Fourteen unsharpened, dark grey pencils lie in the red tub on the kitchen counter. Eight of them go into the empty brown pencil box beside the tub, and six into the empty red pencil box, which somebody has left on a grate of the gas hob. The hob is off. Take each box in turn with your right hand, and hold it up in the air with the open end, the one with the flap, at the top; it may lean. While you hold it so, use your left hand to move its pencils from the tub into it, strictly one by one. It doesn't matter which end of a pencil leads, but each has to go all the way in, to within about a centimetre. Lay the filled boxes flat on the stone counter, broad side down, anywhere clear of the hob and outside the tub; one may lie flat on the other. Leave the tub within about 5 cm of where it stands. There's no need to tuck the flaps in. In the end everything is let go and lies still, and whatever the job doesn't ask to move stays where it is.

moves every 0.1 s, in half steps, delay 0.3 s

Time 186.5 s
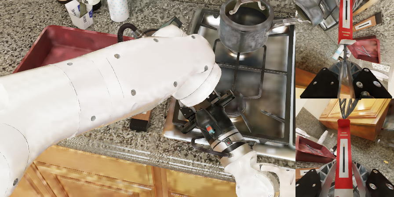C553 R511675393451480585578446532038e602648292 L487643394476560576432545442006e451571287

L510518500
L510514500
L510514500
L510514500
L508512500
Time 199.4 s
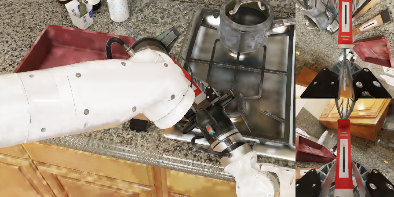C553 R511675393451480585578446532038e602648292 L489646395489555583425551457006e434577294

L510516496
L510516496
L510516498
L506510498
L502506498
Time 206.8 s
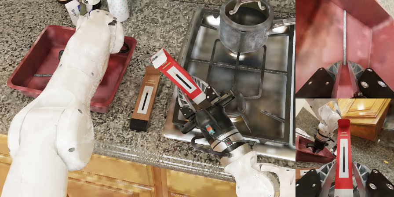C553 R511675393451480585578446532038e602648292 L440708430469587540505460591014e454628325

L498504502502500500493
L500504498500500500493e500496500
L500504496498498500490e500502500
L500504498500498500493
L504504500500500498494e500496500
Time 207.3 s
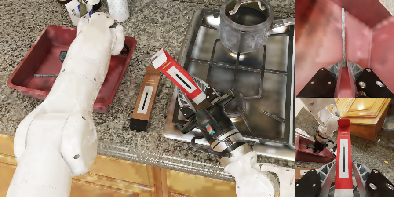C553 R511675393451480585578446532038e602648292 L439710431469586541505459591009e454632325

L500504496498500498495
L496504498500500500495
hold
L500504496
hold
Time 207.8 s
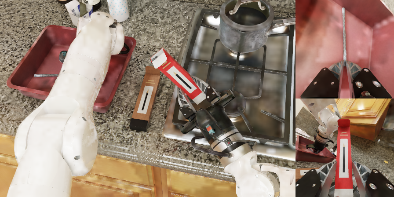C553 R511675393451480585578446532038e602648292 L439710431469586540505459591005e454632325

Le500510500
Le500510500
Le502510500
Le502512500
Le502512500
Le502512500
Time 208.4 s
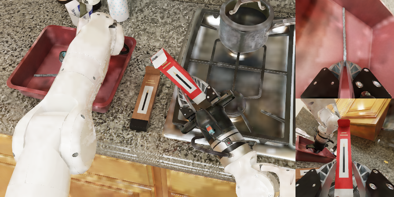C553 R511675393451480585578446532038e602648292 L439710431469586541505459591005e454631325

L500486498e502498500
L502470498e502486498
L504442502502494496495e496462496
L506420508508490490495e492448494
L506414510513482479495e479428489
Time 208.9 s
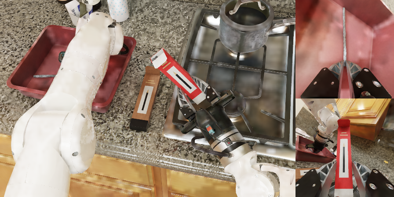C553 R511675393451480585578446532038e602648292 L439709430469587540504460591005e454629325

L502420504515476473495
L508430500513474471495
L510430500513476471495
L510428500515476471495
L508428498515474471495
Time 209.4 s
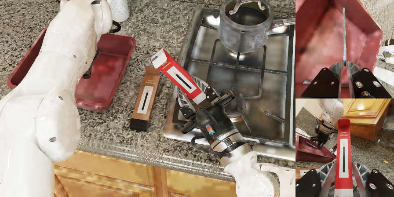C553 R511675393451480585578446532038e602648292 L440694429477589540484456588005e449616323

L512430495513474471495
L512432495513476471495
L512430493515474473495
L514430491515474473495
L517432489513476471495
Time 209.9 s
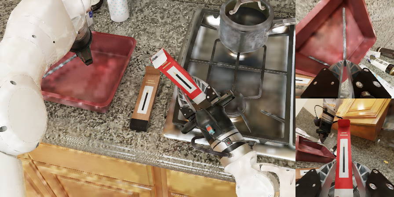C553 R511675393451480585578446532038e602648292 L443679427491589545453456576005e440602317

L513434489513476471495
L513434487513474473495
L515434485513474473495
L517434483515476471495
L515436483515476471495
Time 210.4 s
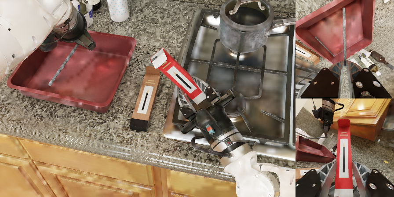C553 R511675393451480585578446532038e602648292 L446665424501584553426465558005e429592309

L517438481513474473495e480466455
L519438479511474473495e490464454
L511438479513474475495
L509440480513474473495
L515442477513474473495
